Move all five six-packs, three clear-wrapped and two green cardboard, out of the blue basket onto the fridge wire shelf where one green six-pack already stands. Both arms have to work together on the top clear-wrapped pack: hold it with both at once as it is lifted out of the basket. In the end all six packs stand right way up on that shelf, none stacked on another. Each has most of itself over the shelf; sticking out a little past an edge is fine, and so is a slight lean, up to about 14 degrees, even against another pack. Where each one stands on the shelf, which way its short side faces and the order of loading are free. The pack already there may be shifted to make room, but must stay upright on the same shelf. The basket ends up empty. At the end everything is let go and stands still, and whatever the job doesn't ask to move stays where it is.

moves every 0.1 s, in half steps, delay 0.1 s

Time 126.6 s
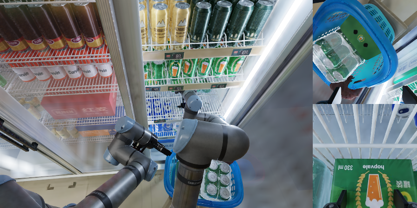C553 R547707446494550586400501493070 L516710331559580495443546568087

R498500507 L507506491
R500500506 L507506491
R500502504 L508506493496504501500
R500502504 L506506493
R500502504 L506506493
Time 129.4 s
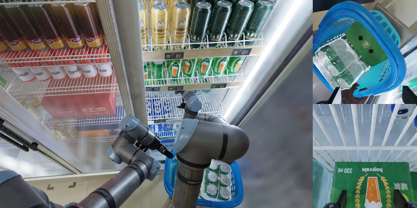C553 R547708445493550586400500492070 L518712327557581487446549569087

R523498389488504509500 L527508475489514506500
R531498367483508513500 L534508470486516507500
R544500343475512518500 L538506469484516508500
R551502327468516523500 L539506468484516508500
R558502316462518525500 L542504469482516509500
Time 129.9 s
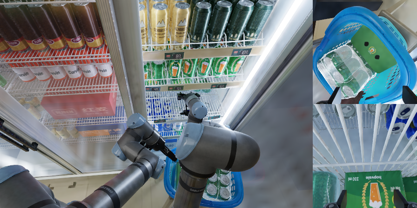C553 R550708428493555583400495495070 L523713323553582478449551569087

R562504311459522528500 L543502471482516509500
R566506309457524529500 L542502474482516509500
R567506308455526529500 L542500474482514509500
R569508308454530530518 L540500475482514509500
R570510310451530529518 L540500476480514510500
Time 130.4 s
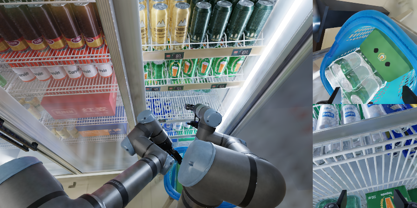C553 R560708401493571570402482509070 L529713319547582467452555568087

R572510309451534529518 L540500476479512508500
R572512309450534527518 L540500476479512508500
R574512310450536525509 L540500476479512508500
R574514310451538524500 L540500476479512508500
R577514311451540523500 L541500478479510508500
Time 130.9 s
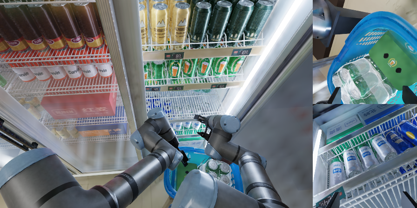C553 R572709373492585552409473531088 L535713315541579455454560565087

R577516311452540520500 L543500478479510508500
R578518313454540519500 L543502478479508508500
R580520312453542517500 L543502478479508508500
R581524316457542516500 L543506478479508508500
R581528321459540515500 L542508476480506510500
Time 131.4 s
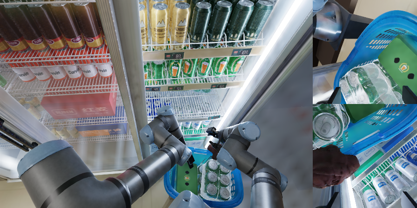C553 R584712345492595531420475555088 L541714312535576445455565561087

R574532338466538513500 L541510478482506509500
R569536353472534510500 L537512480482504509500
R556536381482528509500 L532514482486504507500
R547536402488522507500 L526514484488502507500
R535540427498516505500 L521518488491502505500
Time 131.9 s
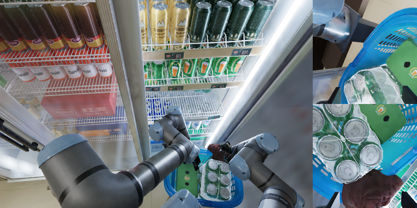C553 R596717322490598516434482573088 L547715309530571437453569556087

R526544443505512502500 L515520490493502503500
R518552461513508501500 L511524494
R511556477519506499500 L507528495
R506552487521504499500 L504526499
R502544493518502497500 L502522499
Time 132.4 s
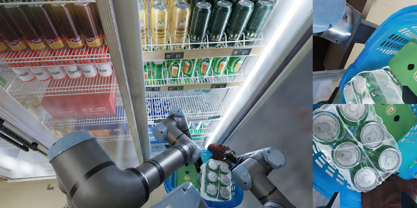C553 R600723314490598520439479576088 L550718307529570434453570553087

R499530496513502500500 L500516500
R499520498508500499500 L500510500
R497510499 L500506500
R497506499 L499504498
hold
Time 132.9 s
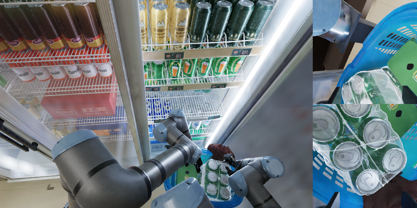C553 R600728314491596526439474575088 L550720307529569434453570553087

hold
hold
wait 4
R501508497505506502500 L495500504
R502516495510512503500 L490502508
R505526490517520504500 L488502509
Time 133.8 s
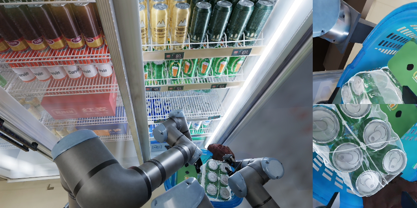C553 R600728313491596527439473575088 L550721307529569434453570553087

R506534487522524507500 L488502509
R505540485524528508500 L490502508
R504532488519522506500 L492502507
R503534490517520504500 L494502507
R502536493514516503500 L496502506
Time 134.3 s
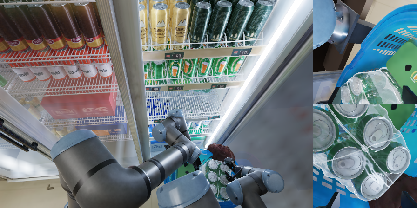C553 R600733312492592537449464578088 L548721308529569434453570553087

R502528495510512503500 L496500506
R500530496507508502500 L503504503
R499532498504504500500 L509508501
R499528498 L518514497
R500524500 L528520494501500497500
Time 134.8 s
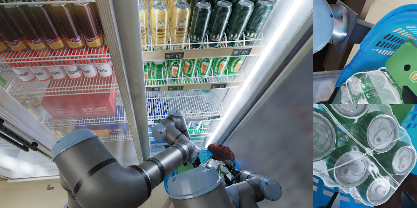C553 R601738311493590543454459579088 L548721308529569434453570553087

R500520500 L534522489
R500516500 L538524488
R498512501 L531522486
R498508501 L531522486501500497500
R496506501 L533522486
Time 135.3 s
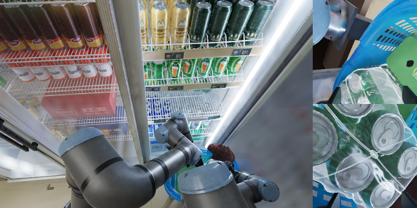C553 R601741311493590543454459579088 L553725307529569434454570554087

R494504502 L536524487500500496500
R493502503 L537526486
R493502503 L534524487
R492500501 L535524485500500496500
R490500502 L535524485
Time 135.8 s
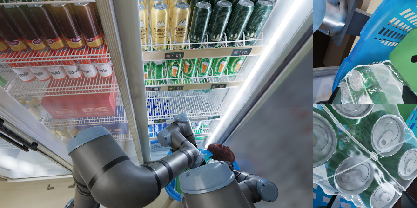C553 R600741311493590543454459579088 L558728306531569435455571554087

R485500501499500503500 L537526484
R484500502 L539526483500502496500
R484500502 L535524485
R484500502 L533524486
R484500502 L532524488
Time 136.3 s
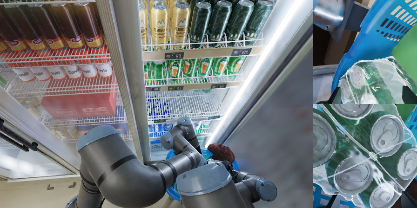C553 R599741311493590543454459579088 L563732304532569435456572554087

R484500502501500504500 L532522488501500497500
R484500502 L530522489
R485500501 L524518491
R489502500 L519518493
R496504500 L514520493
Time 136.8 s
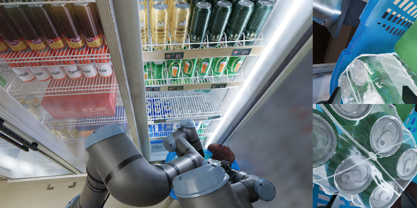C553 R597740312492590543455458579088 L567735302532569435457572555087

R497504499 L511520494
R499506498 L509520495
R499508498499502503500 L506520493
R502508499 L506520493
R502510499 L506518493
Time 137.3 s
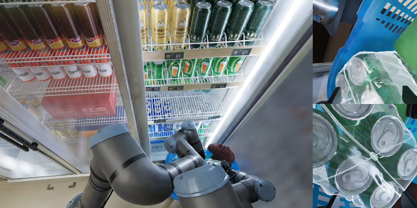C553 R597741311492590543455458579088 L569738302532569435457572555087

R502508499 L504514494
R500508500500502504500 L504512494
R500508500 L502512495
R500508500 L502510495
R500506500500502504500 L502510495
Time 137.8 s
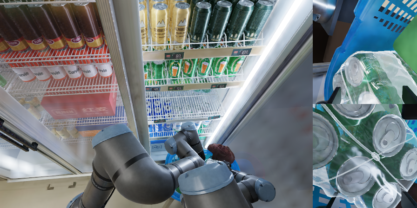C553 R597742311491590543456458579088 L569740302532569435457572555087

R500506500 L502510495
R500506500 L502510495
R500506500500500504500 L502508495
R500506500 L504508494
R500506500500500504500 L504506494
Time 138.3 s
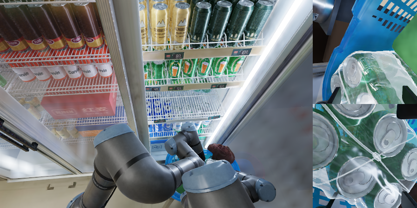C553 R597743311490590543458457580088 L569742301532569435457572555087

R500508500 L504506494
R501508502500502504500 L504506494
R499508503 L507506495
R498508501 L507506495
R496506501 L507504495
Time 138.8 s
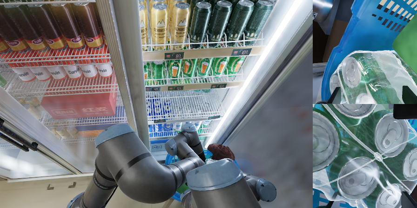C553 R597744311489590543459456580088 L570743301532569435457572555087

R496506501 L507502495
R494504502 L507502495
R494504502 L505500496
R494504502 L505500496
R496502500 L504500499
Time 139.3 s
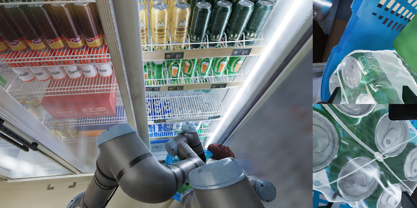C553 R597745311489590543459456580088 L570743300532569435457572555087

R496502500
R496502500
R496502500
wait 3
L499500498
L500500500
R496502501 L502500499
R496502501 L504500499
R494502500 L504500500
R494502500 L506500500
R494502500 L507500502
R492502501 L509500501
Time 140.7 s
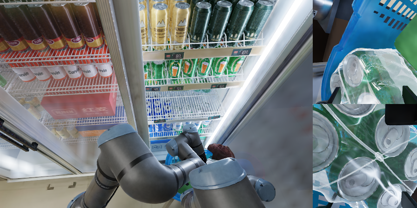C553 R596745312489590543459456580088 L571743300532569435457572555087

R492500501 L509500501
R489500500 L509500501
R489500500 L511500500
R489500500 L509498501
R487498500501498504500 L509496501
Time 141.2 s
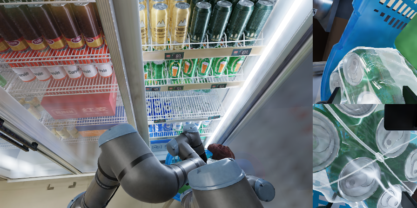C553 R596745311489590543459457580088 L572743301532569435457572555088

R487496500 L508494499
R487494500 L508490499
R485492501504498505500 L508486499500500496500
R484488504504498505500 L504482500
R481486505504496505500 L503478501498500494500
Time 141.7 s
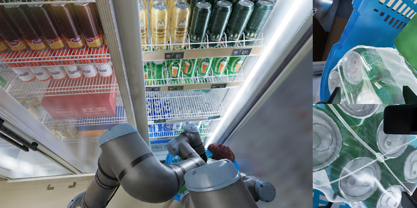C553 R596744311489590543459456580088 L572743301532569435456571555088

R477484506502496506500 L500472504498498494500
R473484508500496506500 L496468506496498495500
R466482513498496507500 L489466511494496496500
R459482515496498508500 L481464513494496496500
R453482517495498508500 L476464515492496496500
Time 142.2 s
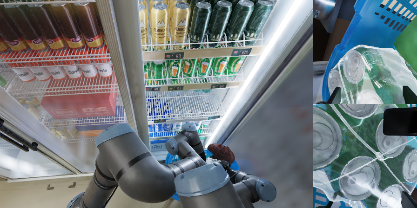C553 R594741312487589544458455579088 L570741302533568434456572553088

R449482519495498508500 L474462516492494496500
R453486517495498508500 L478466515492496496500
R452484516495498508500 L476466515494494496500
R451484516495498508500 L476466515494494496500
R448484515495498508500 L476464515494494496500
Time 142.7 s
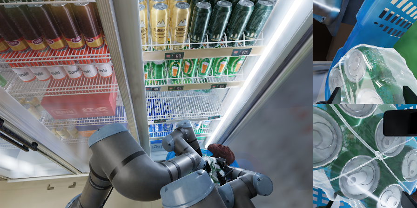C553 R589738314484590541458456580088 L565738304534566433454574549088

R448482515495498508500 L474462516494494496500
R446482516495496508500 L474462516494494496500
R454486513496498508500 L479466512494496496500
R449482513498496507500 L476462511494494496500
R447478511498496507500 L474460510497494497500
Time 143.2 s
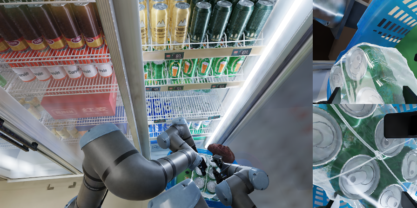C553 R583735316482591538459458581088 L560735306536564432452575546088

R440472512500496506500 L467454510497492497500
R434466512501494504500 L463450510497492497500
R430460511503494503500 L459446509498490494500
R428456512503494503500 L457442510498490494500
R427454510505494502500 L454440509500490494500
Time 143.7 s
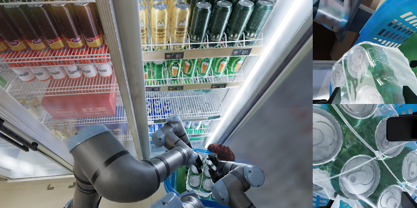C553 R576731318481590538457457580088 L553730308538563432450576542088

R425450511505494502500 L454438509502490493500
R428448512503494503500 L456436508504490492500
R428446512503494503500 L457434510506490493500
R428442514504494505500 L457430510508490493500
R428440514504494505500 L457428512510492492500
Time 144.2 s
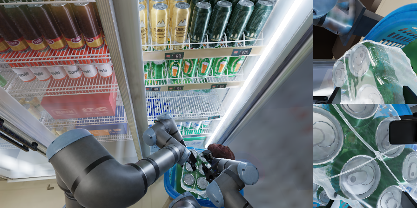C553 R567723319480590539455456578088 L545723309542563435449576540088

R432436517505494507500 L460428513511492494500
R432432519505494507500 L463426514512492493500
R437430519507494506500 L467426514511490494500
R439428520508494505500 L470426517511490496500
R446428522512494504500 L475426520509488497500
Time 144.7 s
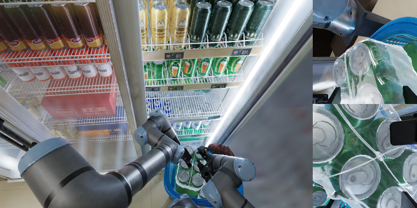C553 R559714321478589540453454576088 L538714311546566441448574542088

R451428524515494505500 L481428522508488499500
R458428526518494504500 L490430525507486502500
R466428528520494503500 L497430527505486502500
R474430529520494503500 L506432532506486504500
R481434530520494503500 L512434532506486504500
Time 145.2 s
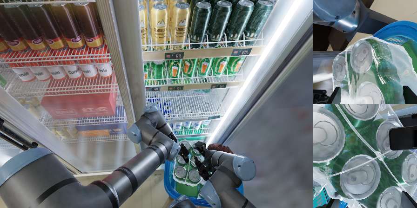C553 R555704324477586546451449571088 L534705315549569446444572541088

R488440532518496504500 L519440534508486504500
R495444534517496504500 L525444533510486503500
R502452535514498503500 L530448534511488500500
R507456536510498505500 L532452533512488498500
R507466531508498504500 L531460525511492496500
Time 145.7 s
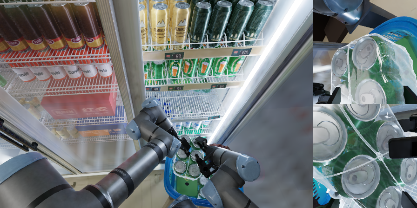C553 R554695328476582553450443566088 L535698320550573453438568539088

R505474526506500504500 L527468520511494496500
R501480521 L522474513509496495500
R500486517 L519478510507498495500
R499488513 L517480506507498495500
R496490512 L515482505505500496500
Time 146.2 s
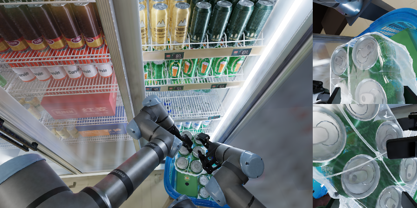C553 R556692331476580555451441564088 L538695323552574458437566540088

R495490510 L514482503505500496500
R495492510 L514484503505500496500
R495492510 L514484503505500496500
R497492510 L514484503504500494500
R497492510 L512484504504500494500
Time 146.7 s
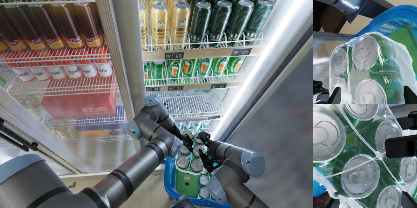C553 R557691333476580555451441564088 L538695324552575460436566541088

R497492510 L511484502504500494500
R495492510 L511484502505500496500
R495492510 L511484502
R495494508 L509486501
R496494506 L508488499
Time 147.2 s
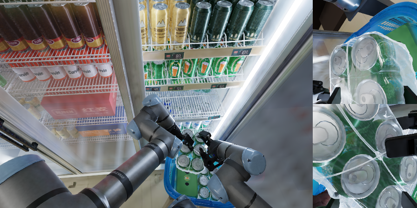C553 R558691334476580555451441564088 L539694325553576461437565541088

R496494506 L507488497
R495494504 L507488497
R495496504 L506488498
R495496504 L506488498
R495496504 L506490498
R495496504 L506490498
R494496502 L506490498
R493496503 L507490497
R493496503 L507490497
R493496503 L507490497
R493496503 L507490497
R493496503 L507490497
R493496503 L507490497
R493496503 L507490497
R493496503 L507490497
R493496503 L507490497
R493496503 L507490497
R493496503 L507490497
R493496503 L508490499
R493496503 L508490499
R491496503 L510490498
R490496502 L510490498
R491496503 L511490500
R493496503 L513488500502500495500
R493496505 L516488503502498495500
R496496508500500504500 L518486504504498494500
R498494511 L519486506506498493500
R500494513 L522486507506496493500
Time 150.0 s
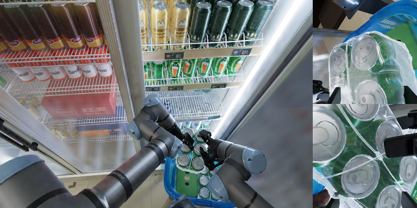C553 R558690334476580555451441564088 L539693326554576463436565541088

R501492515 L522484509508496493500
R502492516497498503500 L524484508508496493500
R504492516 L524484508508496493500
R500494513 L521484505506498493500
R500494513 L520484503506498493500
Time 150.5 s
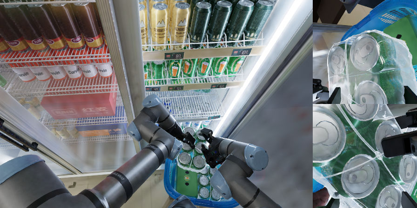C553 R560689336475581554452441565088 L541693328556576467436565542088

R500494511 L518484504506498493500
R498494511 L518484502506498493500
R498494511500500504500 L518484502506498493500
R498494511 L516484503506500493500
R497496510 L515484501504500494500
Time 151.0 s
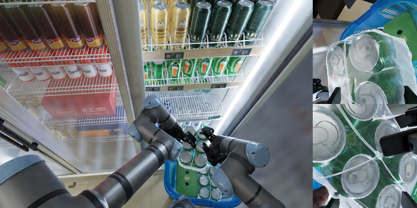C553 R561689337475581553452442566088 L542693329557576470436565542088

R497496510 L515484501504500494500
R497496510 L515484501504500494500
R497496510 L515486501504500494500
R496494508 L515486501504500494500
R495494508 L513486500504500494500
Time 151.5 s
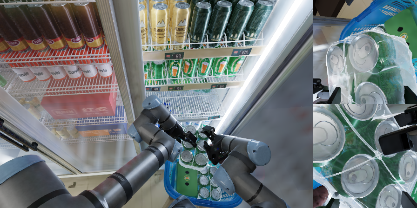C553 R562689338475581553452442566088 L543692330558576472436564542088

R494494507 L513486500504500494500
R495496508 L513486500504500494500
R496496508499500503500 L513486500504500494500
R496496508 L513486500
R496496508 L512486498
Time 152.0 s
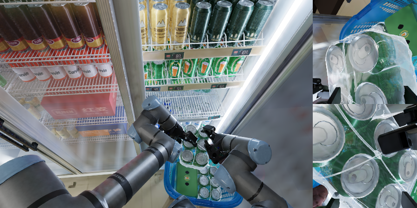C553 R563688339475581553453442566088 L544692330560576474437564543088

R496496506 L512486498
R496496506 L510486498
R496496506 L507486497
R495496504 L507488495
R495496504 L507488495
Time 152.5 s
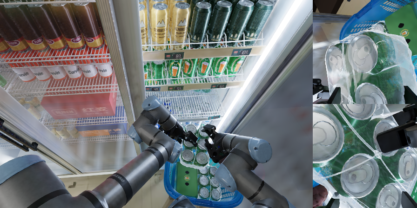C553 R563688340475581552453442567088 L544692330560576474437565543088

R495496504 L507488495
R495498504 L507488495
R494498502 L507488497
R494498502 L507488497
R494496502 L507488497
R493496503 L507488497
R493496503 L507488497
R493498503 L507488497
R493498503 L507488497
R493498503 L507488497
R493498503 L507488497
R493498503 L507488497
R493498503 L507488497
R493498503 L507488497
R493498503 L507488497
R492498501 L507488497
R492498501 L507488497
R492498501 L509488497
R490498502 L510488498
R489498500 L510488498
R490498502 L513488500503500497500
R490498502 L513488500
R494498507 L517486504505498496500
R497498510 L522486507507498495500
R503496518499498503500 L526484512510496492500
R508494522496500501500 L532484516512494491500
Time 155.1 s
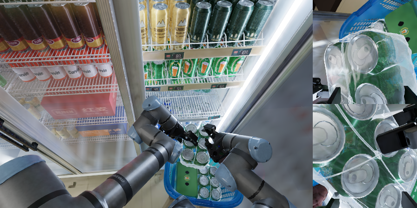C553 R564688340475581553453442567088 L545692331560576476436564543088

R510494526 L535484519514492491500
R510494528 L535484519514492491500
R513494529496500501500 L537486520514490491500
R514494531 L538484522515490490500
R514496533 L541486523515490490500
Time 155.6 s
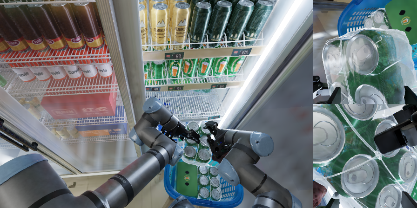C553 R566687343476583551453444568088 L548691335563576484436563544088

R513496534496498501500 L539486524515490490500
R513496534 L539486524516490492500
R511496534 L539486524516490492500
R509496535 L537488525516490492500
R509498535498498501500 L538488527515490490500
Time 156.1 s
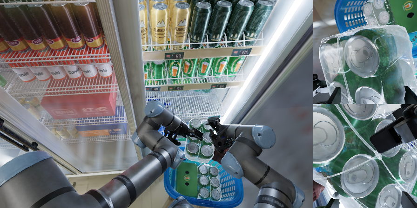C553 R570687348476584550453445569088 L552691339566575494435561544088

R508498538 L536488529515488490500
R508498540497500499500 L537488531514488491500
R506500540 L537486531514486491500
R505500543496500500500 L536486534507484491500
R505502543494500502500 L534484534503482490500
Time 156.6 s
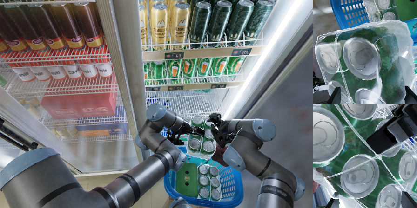C553 R573687353477584548452447570088 L555691345568573505433560544088

R503502544493500503500 L533484537498482490500
R502502544493500503500 L534482539497480491500
R499502539493500503500 L530482534495484491500
R498500539498500501500 L528482534495484491500
R496498540503500501500 L526482535495484491500
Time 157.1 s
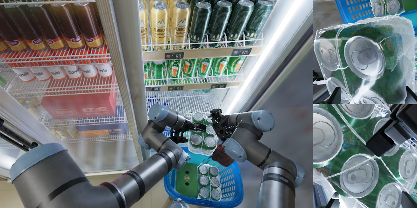C553 R576687359478586546452450572088 L558691351569571511430562535088

R494498541506500500500 L524482540495482491500
R494498536506498500500 L522480537497484491500
R494498536512498498500 L521480539498484490500
R492496537516498498500 L521480539498484490500
R492494537518498497500 L518480538501486491500
